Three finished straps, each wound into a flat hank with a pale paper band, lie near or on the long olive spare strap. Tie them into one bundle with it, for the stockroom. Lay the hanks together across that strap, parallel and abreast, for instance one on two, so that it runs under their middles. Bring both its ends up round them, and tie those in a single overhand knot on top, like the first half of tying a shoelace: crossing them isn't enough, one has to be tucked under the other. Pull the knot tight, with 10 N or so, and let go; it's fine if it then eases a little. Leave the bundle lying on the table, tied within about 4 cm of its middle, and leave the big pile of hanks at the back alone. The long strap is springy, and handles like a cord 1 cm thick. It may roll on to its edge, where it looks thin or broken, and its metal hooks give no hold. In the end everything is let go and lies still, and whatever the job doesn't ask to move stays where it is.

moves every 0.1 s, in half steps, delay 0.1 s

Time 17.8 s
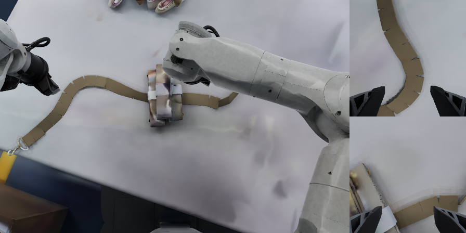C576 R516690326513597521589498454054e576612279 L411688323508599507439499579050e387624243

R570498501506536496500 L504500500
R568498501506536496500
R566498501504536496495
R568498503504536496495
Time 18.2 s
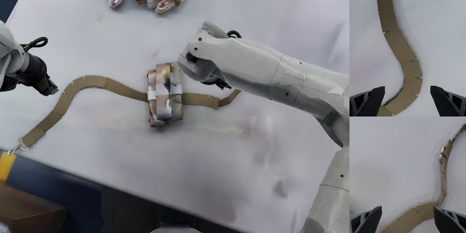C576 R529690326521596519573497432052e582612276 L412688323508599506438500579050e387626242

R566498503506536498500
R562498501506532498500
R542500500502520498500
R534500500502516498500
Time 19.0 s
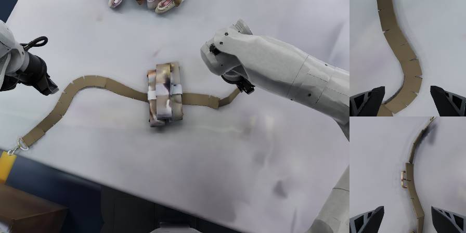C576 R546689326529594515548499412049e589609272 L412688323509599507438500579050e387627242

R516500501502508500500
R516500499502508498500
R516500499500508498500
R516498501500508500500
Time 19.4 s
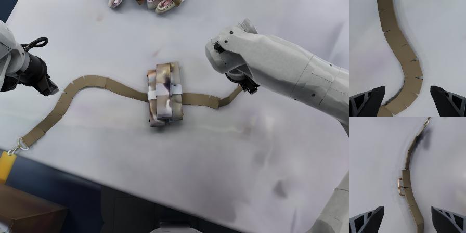C576 R549690326531594514543499410049e590609272 L412688323508599507438500579050e387627242

R516498501502510500500
R512498501502508500500
R506498502
R504498500
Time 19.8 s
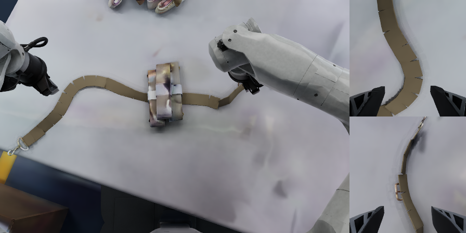C576 R551689326531594513539500408049e591609271 L412688323508599507438500579050e387628242

hold
hold
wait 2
R510526506 L504522506492500508500
R519550511500498500500 L509546514487500519500
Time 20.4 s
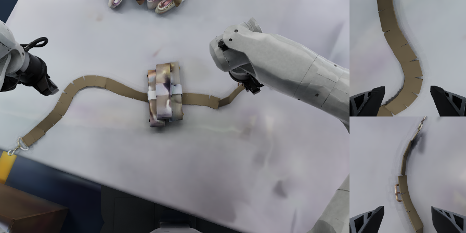C576 R551690327531594514539501408049e591610271 L412690323506600505438500579050e389628245

R526568509 L515560515483502521500
R526572509498498500500 L511562517483500521500
R524566507 L507554516485500521500
R522562503 L502558510489500517500
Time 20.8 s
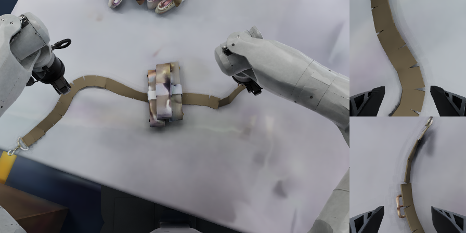C576 R556703330531594514540501408049e591615271 L415702326491599493439500579050e396629255

R520560505 L496564504491498512500
R516556503 L492564496494498506500
R514550503e494540496 L490556492
R506530500498498498460e498530496 L492530494498498500460
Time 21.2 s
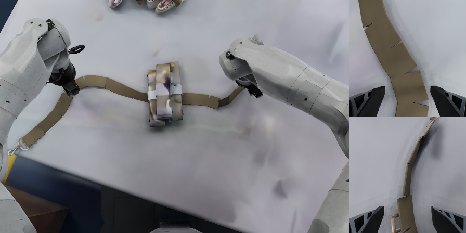C576 R560713332531594515540501408049e590620270 L414714327486598490439499579050e401632260

R500516492496500500460 L498510496498498500460
R496506498498500500466 L500500500500500500465
R498502502500500500485 L498500500500500500485
R496502500500500502491 L498500500500500500488
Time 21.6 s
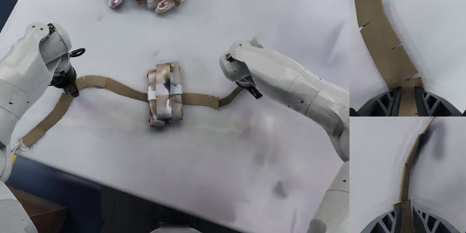C576 R561715331532594514540500408011e590623270 L414715326486598489439500579013e402633260

R496502500500500502491 L498500500500500500488
R498502498500500500491 L498500500500500500488
R496480498 L506478500
R494458498 L514458499
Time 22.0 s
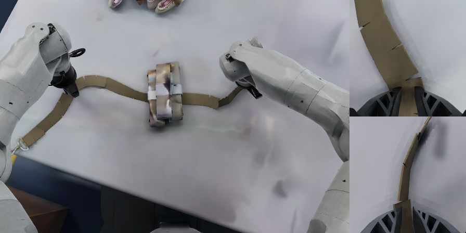C576 R560714330532594513540499408011e590622270 L414714326486598488439501579013e401632260

R496446504 L518448501
R498446504 L516452501
R498468504 L508472502
R500486506 L502488500
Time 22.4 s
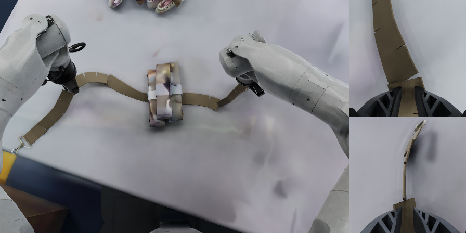C576 R559706331532594513540499409011e591619270 L417706326487599489440501580013e400628260

R502496502
hold
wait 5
R498500504 L504494500500510502490
R498500506502498502491 L506488500502522502490
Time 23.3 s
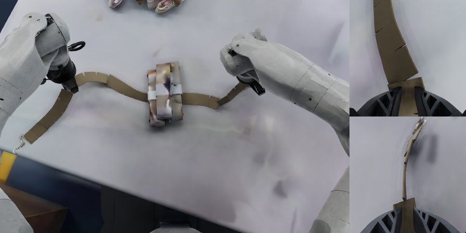C576 R560705331532594514540500408011e592619270 L418705326486598489442501581013e399627260

R496500508 L510482502504532502490
R496500508504498502491 L508478502504538504490
R496500510 L512478501504540504490
R498500510504498500491 L512478501504538504490
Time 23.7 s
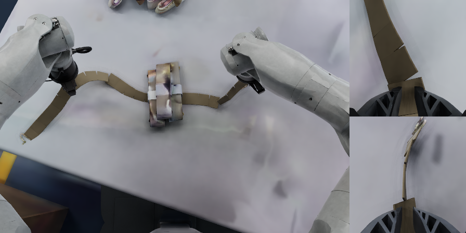C576 R559705332530594516541502409011e592619270 L420701326482598495465498594013e398625259

R499500512 L510478502504538506490
R495502512504498502491 L512476501504538506490
R495502514 L512478501504540504490
R497502512504498502491 L512478501504540504490
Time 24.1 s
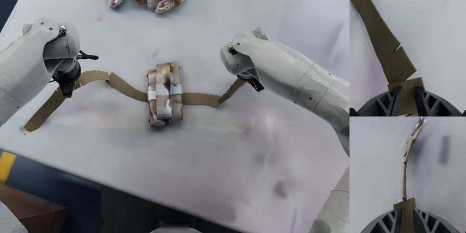C576 R558705335529594519542505409011e591619270 L422696326479598503493495600013e396622257

R495500514506498502491 L512478501504538504490e488476491
R495500512 L514478501506538504490e488474491
R496502510504498502491 L512476501506538506490
R497502512 L514476501504540504490
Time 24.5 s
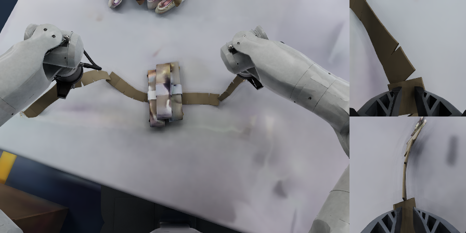C576 R557704337528593522542509410011e591619270 L425692326478597513521492597013e393619255

R498502510504498500491 L516476503504540504490
R498500510 L516476503504538506490
R496500508502498502491 L520478503504538506490
R494502508 L520478505504538506490
